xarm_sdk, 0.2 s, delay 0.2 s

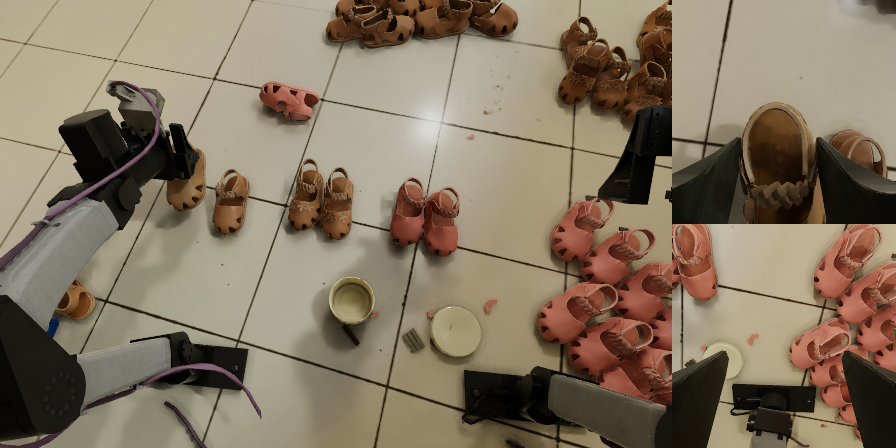R 274 -345 304, 47 3 -88, 2 -100 -2, 86. L 394 374 128, 83 -4 -55, -5 -100 -1, 55. Camera 57 0 707, 34 8 -94, 9 -99 -5
right.set_servo_cartesian([273.7, -345.4, 303.9, -178.5, -28.2, 0.4])
right.set_gripper_position(839)
left.set_servo_cartesian([394.5, 374.0, 127.8, -179.0, -56.4, -3.7])
left.set_gripper_position(532)

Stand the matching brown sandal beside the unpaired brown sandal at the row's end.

right.set_servo_cartesian([273.5, -345.3, 304.0, -178.5, -28.1, 0.4])
right.set_gripper_position(846)
left.set_servo_cartesian([386.1, 378.7, 96.1, -178.2, -55.9, -3.8])
left.set_gripper_position(467)
